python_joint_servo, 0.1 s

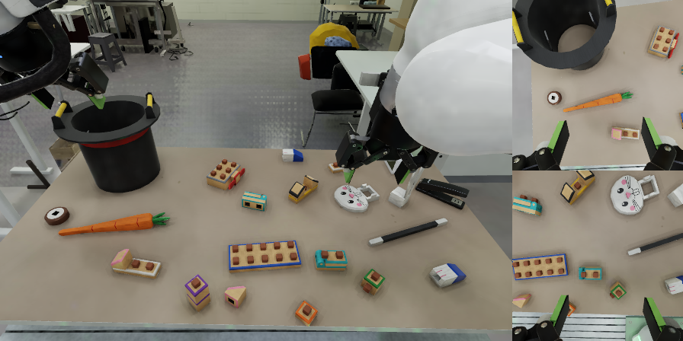R joints 10 -45 22 -147 10 116 27, 324 -208 237, 22 -1 -97, -2 -100 1, 83. L joints -9 -50 -6 -142 2 120 -10, 389 309 345, 47 -1 -88, -2 -100 0, 82. Camera -64 7 562, 78 -1 -62, -1 -100 1
right.servo_j([0.171, -0.778, 0.381, -2.571, 0.179, 2.033, 0.478])
right.gripper.move(0.083)
left.servo_j([-0.160, -0.875, -0.106, -2.487, 0.039, 2.094, -0.176])
left.gripper.move(0.082)

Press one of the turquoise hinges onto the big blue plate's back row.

right.servo_j([0.181, -0.731, 0.409, -2.602, 0.211, 2.075, 0.505])
